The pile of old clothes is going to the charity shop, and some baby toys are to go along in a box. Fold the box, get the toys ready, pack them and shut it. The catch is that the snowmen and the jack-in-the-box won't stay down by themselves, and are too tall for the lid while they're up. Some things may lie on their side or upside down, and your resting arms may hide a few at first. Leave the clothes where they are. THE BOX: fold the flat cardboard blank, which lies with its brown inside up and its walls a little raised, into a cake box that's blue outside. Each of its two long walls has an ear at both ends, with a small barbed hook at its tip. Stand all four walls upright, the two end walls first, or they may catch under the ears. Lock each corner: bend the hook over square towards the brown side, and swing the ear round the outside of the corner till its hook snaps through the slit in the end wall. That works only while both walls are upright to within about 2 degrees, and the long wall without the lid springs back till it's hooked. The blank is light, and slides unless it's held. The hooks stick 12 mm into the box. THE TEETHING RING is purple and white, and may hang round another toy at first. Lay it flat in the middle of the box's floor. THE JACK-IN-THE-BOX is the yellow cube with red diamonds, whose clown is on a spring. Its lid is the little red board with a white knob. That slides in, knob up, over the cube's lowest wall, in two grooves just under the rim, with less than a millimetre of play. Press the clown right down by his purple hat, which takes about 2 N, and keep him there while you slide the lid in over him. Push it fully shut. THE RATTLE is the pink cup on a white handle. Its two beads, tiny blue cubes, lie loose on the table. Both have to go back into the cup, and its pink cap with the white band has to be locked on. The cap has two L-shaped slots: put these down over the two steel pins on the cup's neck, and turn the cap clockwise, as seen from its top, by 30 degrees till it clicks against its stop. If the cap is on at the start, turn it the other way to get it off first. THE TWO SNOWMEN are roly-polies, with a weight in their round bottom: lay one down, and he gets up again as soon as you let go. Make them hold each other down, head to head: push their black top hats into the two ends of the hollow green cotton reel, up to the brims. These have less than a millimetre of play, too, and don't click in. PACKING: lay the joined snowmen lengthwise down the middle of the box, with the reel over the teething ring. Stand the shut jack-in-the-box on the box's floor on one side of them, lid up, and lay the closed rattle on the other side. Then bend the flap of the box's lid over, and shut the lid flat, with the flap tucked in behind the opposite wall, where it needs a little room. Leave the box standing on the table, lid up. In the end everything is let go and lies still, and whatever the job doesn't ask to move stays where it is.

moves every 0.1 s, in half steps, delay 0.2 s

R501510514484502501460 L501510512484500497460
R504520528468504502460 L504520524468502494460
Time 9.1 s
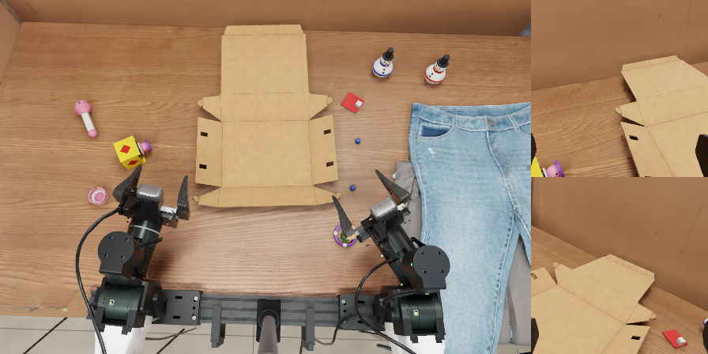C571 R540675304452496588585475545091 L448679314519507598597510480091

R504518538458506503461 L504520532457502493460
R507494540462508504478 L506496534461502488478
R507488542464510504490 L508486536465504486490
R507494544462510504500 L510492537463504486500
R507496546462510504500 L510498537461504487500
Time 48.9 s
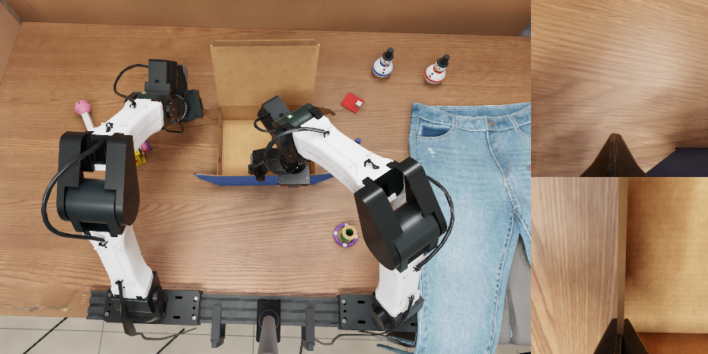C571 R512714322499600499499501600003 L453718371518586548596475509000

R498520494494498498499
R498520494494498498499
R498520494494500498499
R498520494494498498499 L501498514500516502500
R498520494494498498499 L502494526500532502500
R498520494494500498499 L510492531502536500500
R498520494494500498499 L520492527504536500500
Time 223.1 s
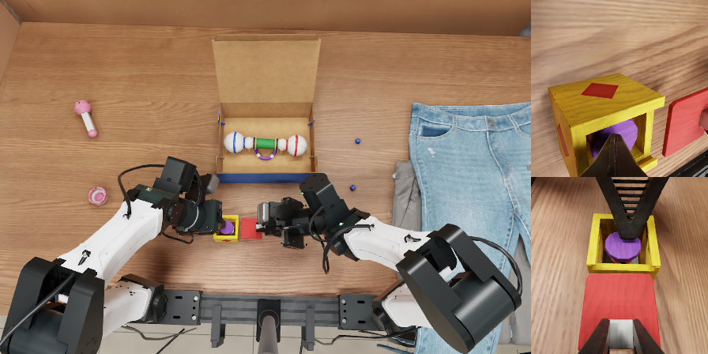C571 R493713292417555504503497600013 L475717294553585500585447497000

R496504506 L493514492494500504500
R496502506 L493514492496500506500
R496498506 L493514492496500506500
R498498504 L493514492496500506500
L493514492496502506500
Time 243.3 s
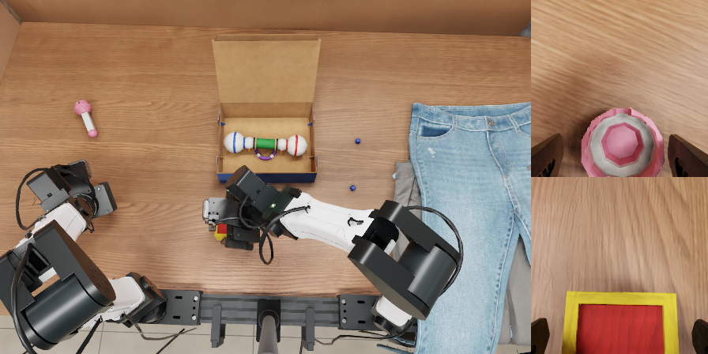C571 R474718294441581500501501600078 L396725315484587546595501533058

R504504500500500498490 L500498502500502500490
R504504500500500498490 L500498502500502500490
R504504500500500498490 L500498502500502500490
R504504500500500498490 L500498502500500500490
R504504500500500498490 L500498502500500500495
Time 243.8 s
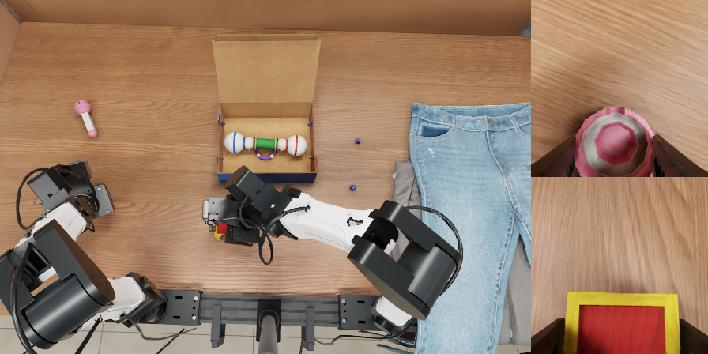C571 R473718294441581500501501600058 L396725315484588545594500533041

R502502500500500498490 L500498502502500500495
R502502500500500498495 L498498502500500500495
R502502500500500500495 L500498502500500500505
R502502500500500500495
R502502500500500500505
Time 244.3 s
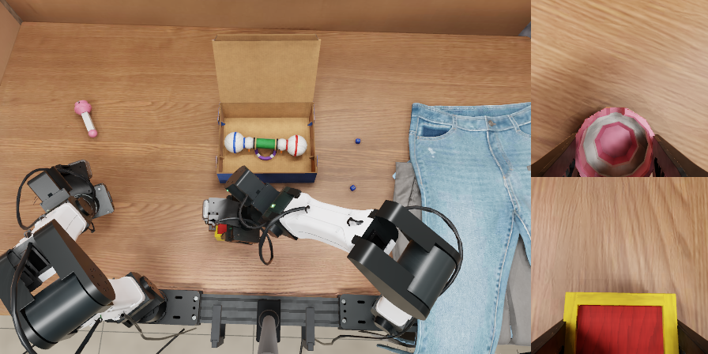C571 R474718294442581500501501600054 L396725315484588545594500533041

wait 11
R504464504500504498500
R509426509500508498500
R514388537502522502500
R508358568509538509500
R493372573513532517500
R497382576513538515500
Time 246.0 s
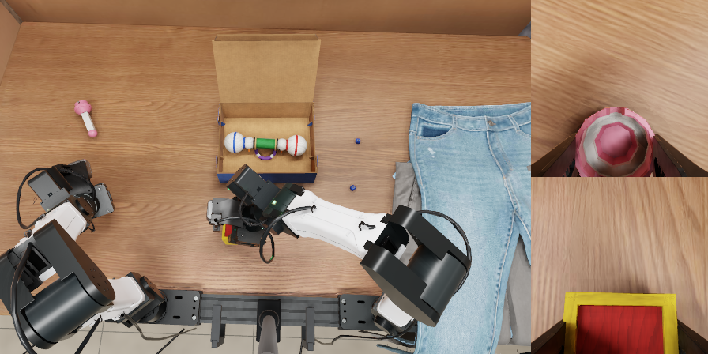C571 R479714293449586498506506600054 L396725315484588545595500533041

R511394573509542511500
R522394585509550509500
R522386595513554511500
R522396595513556511500
R526408593513558511500
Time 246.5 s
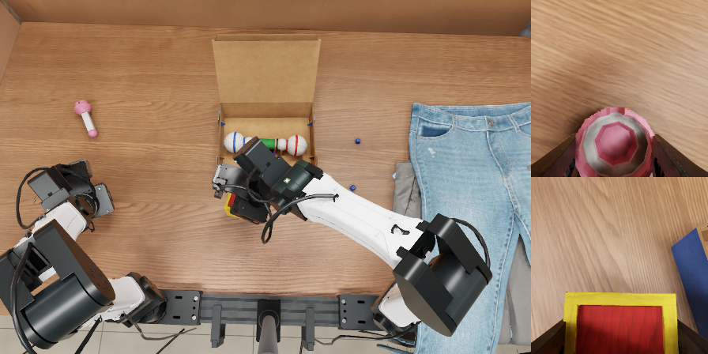C571 R483698308451586515534503594054 L396725315484588545595500533041

R530418590511558509500
R532426590511558509500
R532432592511558509500
R534444592509558507500
R536454592506558506500
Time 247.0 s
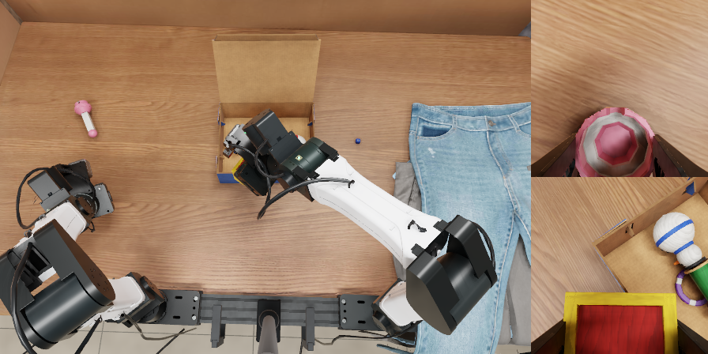C571 R489690323458584534564501577054 L396725315484588545595500533041

R536460590506558504500
R538464590508560503500
R538466592510560503500
R542476591510560503500
R542484591510560503500
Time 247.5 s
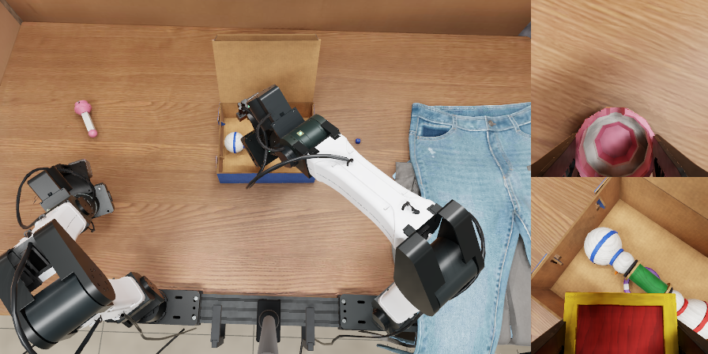C571 R495689336472585545584500554054 L396725315484588545595500533041

R542498587510558503500
R537502580510554503500
R530496568512544505500
R524488561514538505500
R520482555514532505500
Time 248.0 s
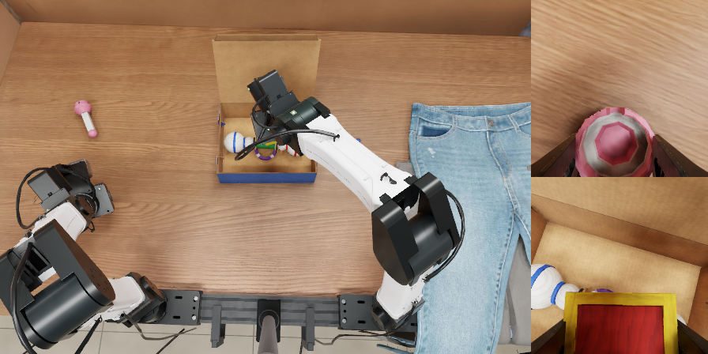C571 R502696349490586550597497525054 L396725315484588545595500533041

R515482551514526505500
R513482545512522505500
R511478541512520503500
R509474540512518505500
R509472540514516505500
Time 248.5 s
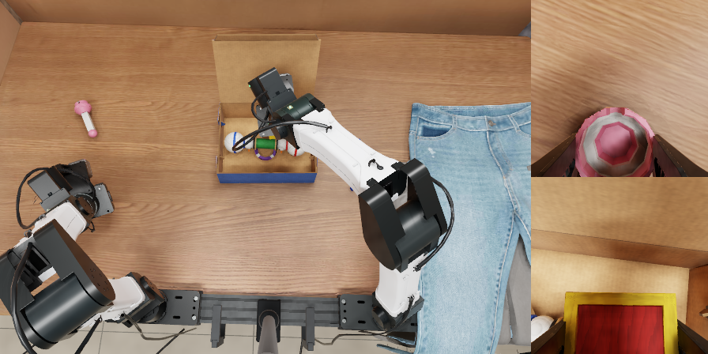C571 R506701355498585552600497509054 L396725315484588545595500533041

R508474538512516503500
R508476538512516503500
R506474534512512503500
R506470530512510503500
R504464528512508503500
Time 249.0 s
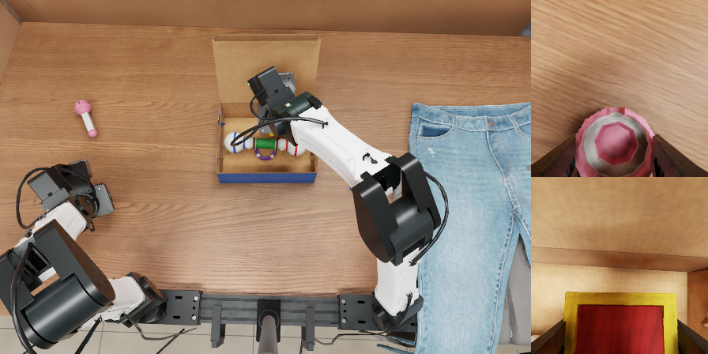C571 R507704357501585552600497504054 L396725315484588545595500533041

R504464526512508503500
R504464526512508503500
R504464526512506503500
R501468522510506503500
R501478514506504502500
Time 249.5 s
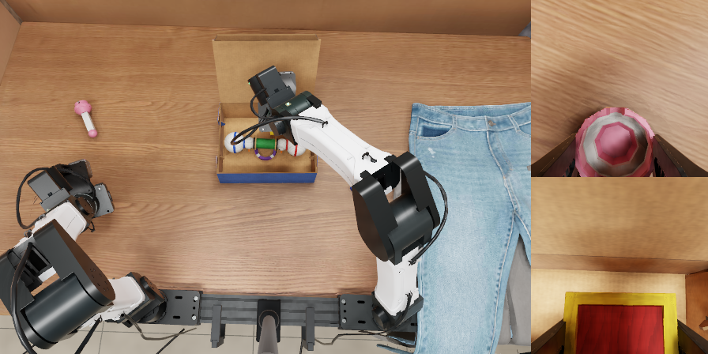C571 R507702359501584555600498501054 L396725315484588545595500533041

R500486506
R500494502
hold
hold
R502522500
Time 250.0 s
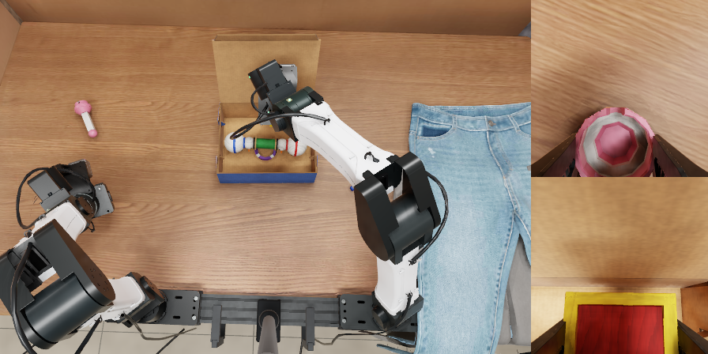C571 R507699361502582557600498499054 L396725315484588545595500533041

R506546504
R508568501
R513592487490498495500
R513590479488496493500
R513580481488496493500
R511566481492496495500
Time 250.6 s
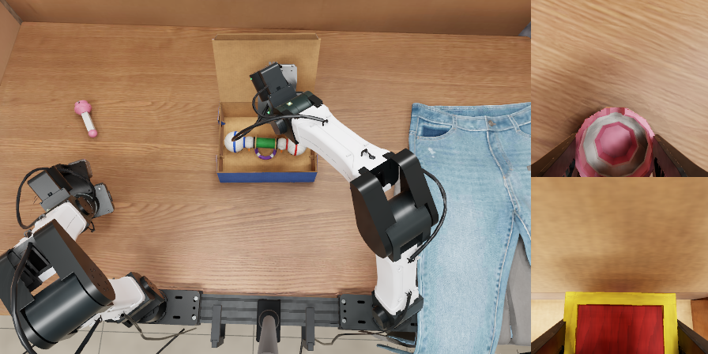C571 R506703364500580561600501499054 L396725315484588545595500533041

R507558484492496495500
R507558482492496495500
R507556482492496495500
R507552480492496495500
R507552480492496495500
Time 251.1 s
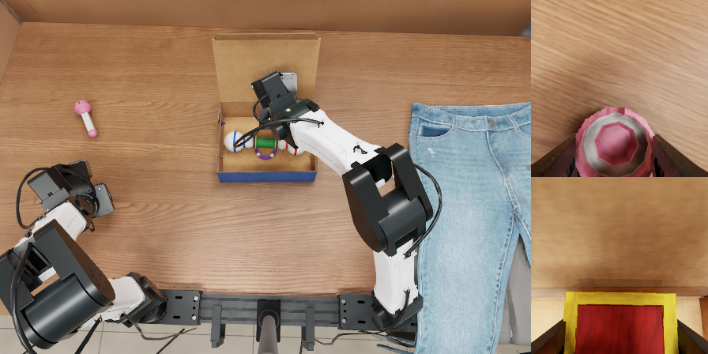C571 R507710364500580560600501498054 L396725315484588545595500533041

R507552480492496495500
R507552480492496495500
R509548479490496495500
R509542479492496495500
R507538482492496495500
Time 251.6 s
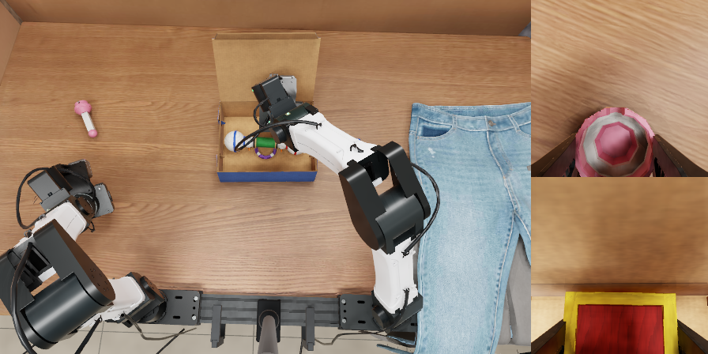C571 R507713364500580560600501498054 L396725315484588545595500533041

R507536482492496495500
R507536482492496495500
R507534482492496495500
R507530484492496495500
R503518488494496496500
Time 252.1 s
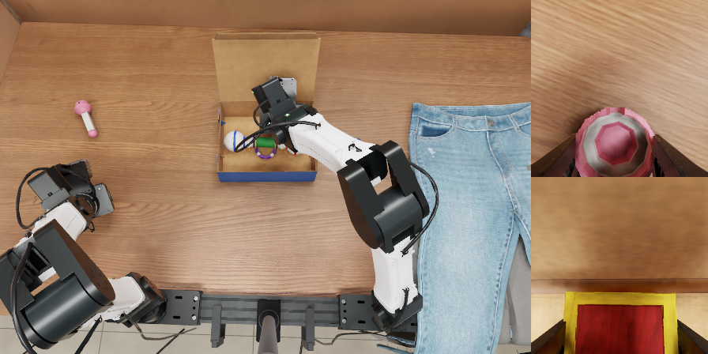C571 R507715363501581559600500499054 L396725315484588545595500533041

R500508494
R500506494
R500506494
R500506494
R500506494
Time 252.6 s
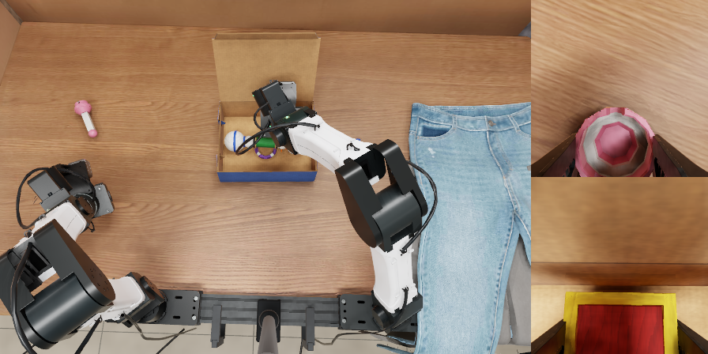C571 R508717362502582558600498500054 L396725315484588545595500533041

R500506494
R500506494
R500506494
R500506494
R500506494
R502506496
R500502498498500500514
R500496500498500500512
R496490506502500502507
R493480516508502503500
R495480518508502503500
R495480518508504503500
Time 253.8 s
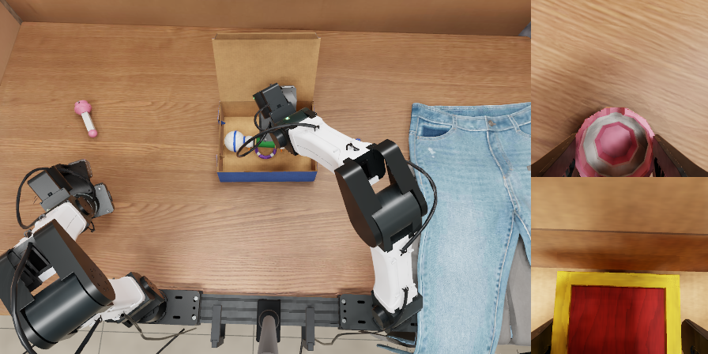C571 R508719360502584554600497501066 L396725315484588545595500533041

R495480518508504503500
R495480518508504503500
R495480518508504503500
R497482516508504501500
R497482514506502502500
R499484512506502502500
R497484512506502502500
R499488510
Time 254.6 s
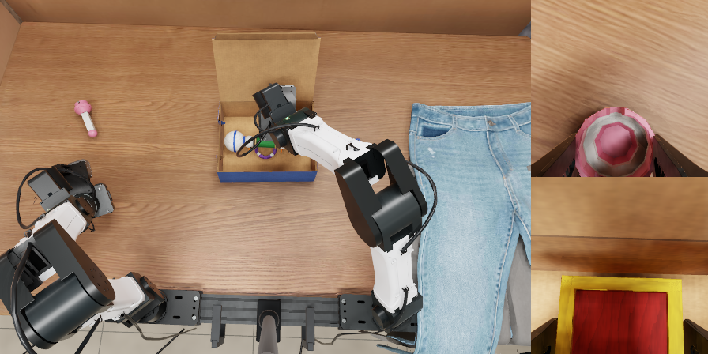C571 R508718361501583555600498502066 L396725315484588545595500533041

R500490506
R500494504
hold
hold
hold
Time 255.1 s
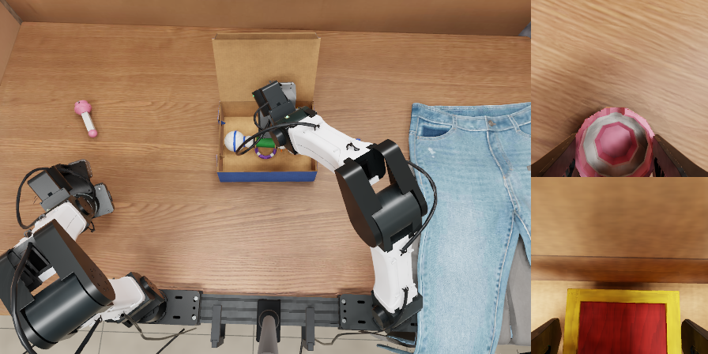C571 R508717362501582557600498501066 L396725315484588545595500533041

hold
R500470494 L502466502
R499442488 L506430502
R499420486 L527418514509500491500
R493400490506500504500 L546424529517500485500
R490410495508500503500 L556454522515500477500
R491420493506500504500 L569468520512500469500
R495428486 L578466523514500467500
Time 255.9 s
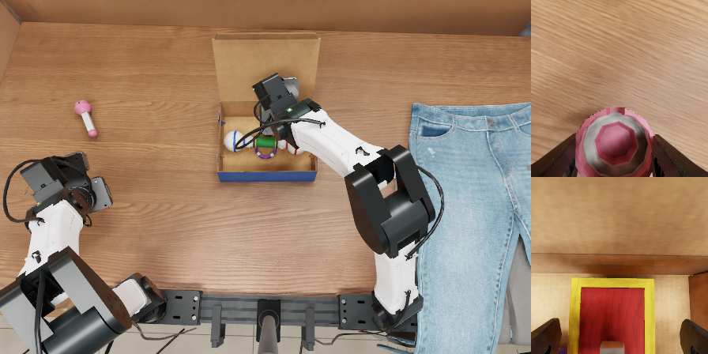C571 R509707360503583556600497499066 L402714316490588546595494532041

R493432484 L580464525516500467500
R493438484505496516495 L584462527516500465500
R495448480504496528495 L588464524515498461500
R496466472500494532495 L586466520513498461500
R504486462492492535500 L587466518513498459500
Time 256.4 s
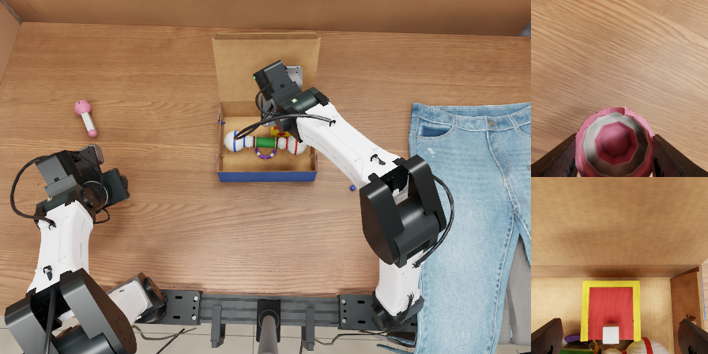C571 R509695359499581558600502499062 L417709319506585552592475530041

R505500458488490537500 L591468516511500459500
R501502456488490537500 L589472512509500459500
R495496456488488539500 L589474512509498459500
R493492454491488541500 L593476508507498457500
R493494456490488539500 L590484502503500458500
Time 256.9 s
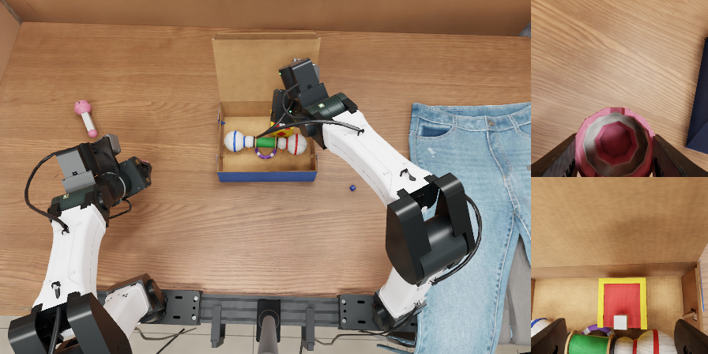C571 R512692357484580558598520499060 L431702324522578559586456527041

R495496452488486539500 L590488498501500456500
R493496452489486541500 L590490498501500456500
R493496452488486539500 L586492494499500458500
R491494452489486541500 L586492492497500458500
R491492450489486543500 L588490494497500458500
